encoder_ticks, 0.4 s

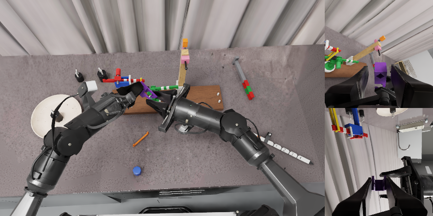R joints 33 79 -69 87 31 95, 313 28 293, 47 87 -13, -87 48 10, 24. L joints -22 68 -73 -36 30 -18, 324 73 322, 72 -64 -27, -21 -57 79, 40. Camera 2 9 852, 45 -1 -89, -3 -100 0
2424,2950,1259,3036,2397,3134,24,1792,2823,1212,1634,2388,1839,40

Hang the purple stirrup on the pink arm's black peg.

2424,2950,1259,3036,2397,3134,0,1781,2831,1210,1646,2366,1832,40
